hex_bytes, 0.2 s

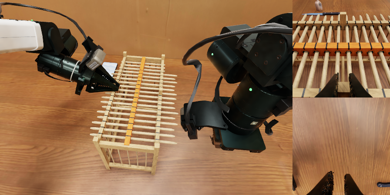R 164 327 164, 2 100 6, 9 -6 99, 14. L -87 336 335, 90 42 -10, -11 0 -99, 12. Camera 523, 1 75 66, 100 -2 0

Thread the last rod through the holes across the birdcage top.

800800800800800800DAA80A7FF7FC80A80580BFFF
